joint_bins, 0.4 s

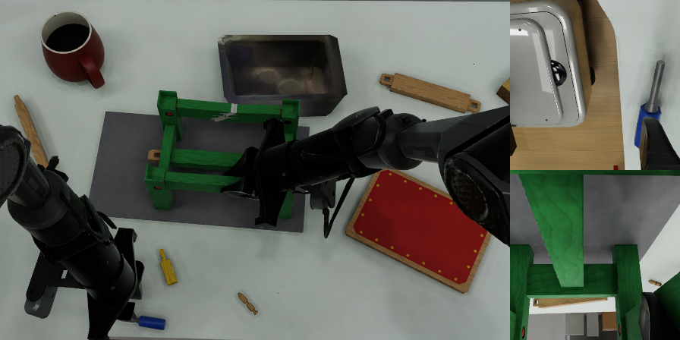R joints 31 143 -77 89 34 45, 335 60 89, 4 70 -71, -100 6 0, 14. L joints -20 125 -33 -51 12 -54, 179 192 48, -14 -13 -98, 98 -13 -12, 25. Camera -23 23 955, 40 1 -92, 2 -100 0

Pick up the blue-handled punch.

128 128 128 128 128 128 0 125 132 127 116 127 140 66
